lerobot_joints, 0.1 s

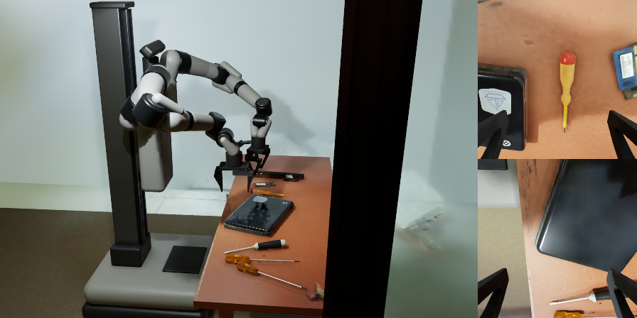R joints -55 74 -74 -142 -7 58 -58, 311 -184 136, 3 -1 -100, 100 1 3, 89. L joints -64 42 -73 -99 -43 -50 -58, 374 75 113, -1 -5 -100, 23 97 -5, 90. Camera 477 -1756 823, -9 94 -34, 100 10 0
{"right_j1.pos": -54.9, "right_j2.pos": 73.6, "right_j3.pos": -73.8, "right_j4.pos": -142.2, "right_j5.pos": -7.4, "right_j6.pos": 57.5, "right_j7.pos": -58.2, "right_grip.pos": 99, "left_j1.pos": -64.3, "left_j2.pos": 42.5, "left_j3.pos": -72.7, "left_j4.pos": -99.0, "left_j5.pos": -42.8, "left_j6.pos": -50.5, "left_j7.pos": -58.1, "left_grip.pos": 99}

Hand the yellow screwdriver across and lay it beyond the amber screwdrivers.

{"right_j1.pos": -55.1, "right_j2.pos": 73.4, "right_j3.pos": -73.5, "right_j4.pos": -141.9, "right_j5.pos": -7.4, "right_j6.pos": 57.5, "right_j7.pos": -58.6, "right_grip.pos": 99, "left_j1.pos": -66.3, "left_j2.pos": 41.9, "left_j3.pos": -75.7, "left_j4.pos": -98.8, "left_j5.pos": -44.0, "left_j6.pos": -49.6, "left_j7.pos": -57.8, "left_grip.pos": 99}
